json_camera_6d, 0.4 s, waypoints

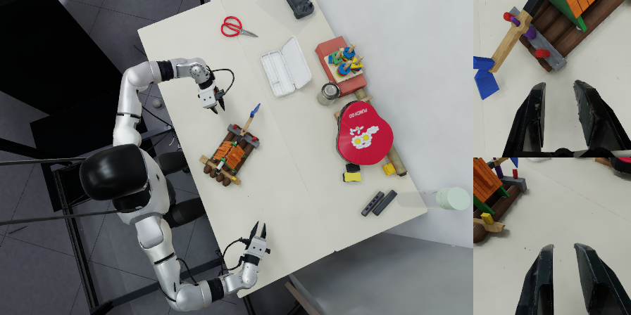R 82 232 893, 28 -80 53, 95 30 -5, 18. L -63 -177 965, 36 67 65, -93 29 21, 26. Camera 1040, 0 -19 -98
{"right": {"position": [0.082, 0.232, 0.893], "rotation": [0.114, -0.521, -0.846, 0.953, 0.297, -0.055], "gripper": 0.018}, "left": {"position": [-0.063, -0.177, 0.965], "rotation": [0.048, 0.683, -0.729, -0.933, 0.291, 0.211], "gripper": 0.026}}

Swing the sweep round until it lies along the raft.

{"right": {"position": [0.081, 0.231, 0.893], "rotation": [0.114, -0.527, -0.842, 0.955, 0.291, -0.052], "gripper": 0.019}, "left": {"position": [-0.083, -0.196, 0.968], "rotation": [0.197, 0.483, -0.853, -0.821, 0.557, 0.126], "gripper": 0.027}}
